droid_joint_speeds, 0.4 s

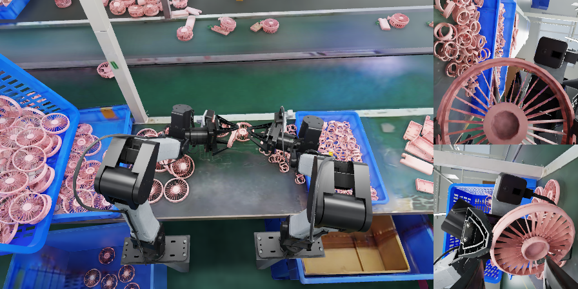R joints -12 85 28 36 -76 60, 318 -110 167, 43 90 -9, 11 -15 -98, 44. L joints -16 101 46 26 65 -69, 328 -46 139, 9 -97 -21, 13 -19 97, 88. Camera -119 3 825, 52 0 -86, -3 -100 -2

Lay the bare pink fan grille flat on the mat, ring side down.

[-0.05, 0.08, 0.61, -1.94, 0.29, -1.26, 0.55, -0.19, -0.11, 0.21, -0.78, -0.63, 0.67, 0.21]
